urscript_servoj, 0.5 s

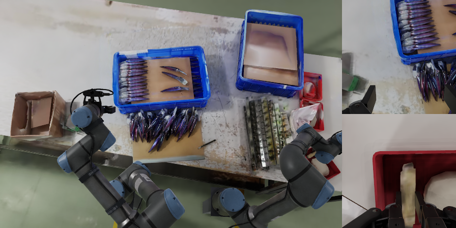R joints -138 -120 -98 -52 90 11, 314 -858 38, 0 0 -100, -87 -50 0, 20. L joints -44 -53 -109 -84 70 40, 375 366 450, 52 3 -86, 2 -100 -2, 88. Camera -122 2 1629, 38 2 -93, 6 -100 0
servoj([-2.4118, -2.0986, -1.7074, -0.9054, 1.5683, 0.1932]) # right
rq_move(198) # right
servoj([-0.7762, -0.9226, -1.9099, -1.4589, 1.2189, 0.6896]) # left
rq_move(0) # left

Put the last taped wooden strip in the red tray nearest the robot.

servoj([-2.4122, -2.0782, -1.6972, -0.9363, 1.5684, 0.1927]) # right
rq_move(155) # right
